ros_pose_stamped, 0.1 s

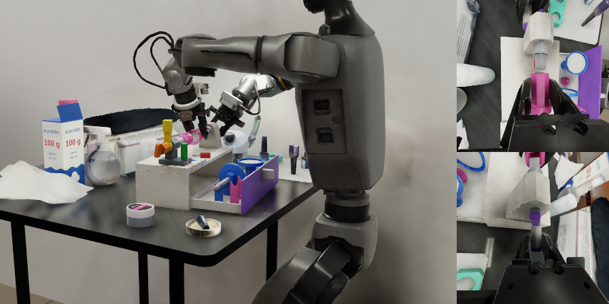R 359 -137 97, 30 64 -70, 86 13 49, 16. L 323 -28 122, -1 -48 -88, -98 -16 10, 24. Camera -322 1008 340, 47 -86 -21, -88 -48 1
right_pose: {position: {x: 0.3591, y: -0.1371, z: 0.0969}, orientation: {x: -0.538, y: -0.749, z: -0.380, w: 0.070}}
right_gripper: {position: 0.0162}
left_pose: {position: {x: 0.3234, y: -0.0281, z: 0.1224}, orientation: {x: 0.746, y: -0.619, z: 0.152, w: 0.193}}
left_gripper: {position: 0.0239}

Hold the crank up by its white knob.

right_gripper: {position: 0.0132}
left_pose: {position: {x: 0.3234, y: -0.0295, z: 0.1233}, orientation: {x: 0.745, y: -0.620, z: 0.140, w: 0.202}}
left_gripper: {position: 0.0000}
